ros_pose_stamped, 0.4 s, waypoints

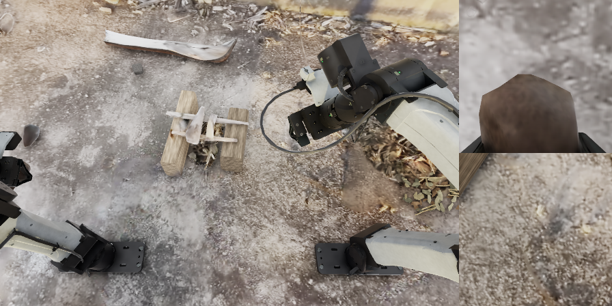R 259 -183 198, 35 17 -92, 44 -90 0, 97. L 184 545 69, 23 2 -97, 0 -100 -2, 47. Camera -80 -6 711, 46 1 -89, 1 -100 -1
right_pose: {position: {x: 0.2591, y: -0.1829, z: 0.1982}, orientation: {x: -0.955, y: -0.221, z: -0.191, w: 0.045}}
right_gripper: {position: 0.0972}
left_pose: {position: {x: 0.1839, y: 0.5452, z: 0.0687}, orientation: {x: -0.993, y: 0.000, z: -0.114, w: 0.009}}
left_gripper: {position: 0.0470}

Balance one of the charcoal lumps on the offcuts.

right_pose: {position: {x: 0.2590, y: -0.1829, z: 0.1980}, orientation: {x: -0.956, y: -0.221, z: -0.190, w: 0.044}}
right_gripper: {position: 0.0980}
left_pose: {position: {x: 0.2050, y: 0.4297, z: 0.1542}, orientation: {x: -0.964, y: 0.252, z: -0.079, w: -0.012}}
left_gripper: {position: 0.0415}
